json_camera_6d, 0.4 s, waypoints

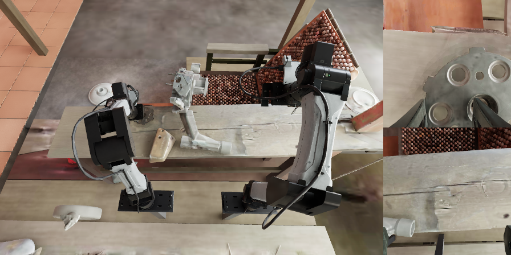R 279 -94 655, 0 -1 100, 100 2 0, 98. L -256 -61 944, 1 4 100, 100 -8 -1, 41. Camera 845, 1 -48 -88
{"right": {"position": [0.279, -0.094, 0.655], "rotation": [0.021, -1.000, -0.008, 1.000, 0.021, 0.002], "gripper": 0.098}, "left": {"position": [-0.256, -0.061, 0.944], "rotation": [-0.079, -0.996, 0.037, 0.997, -0.080, -0.005], "gripper": 0.041}}

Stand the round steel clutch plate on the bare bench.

{"right": {"position": [0.279, -0.094, 0.655], "rotation": [0.020, -1.000, -0.007, 1.000, 0.020, 0.002], "gripper": 0.098}, "left": {"position": [-0.256, -0.065, 0.943], "rotation": [-0.076, -0.997, 0.026, 0.997, -0.076, 0.001], "gripper": 0.054}}
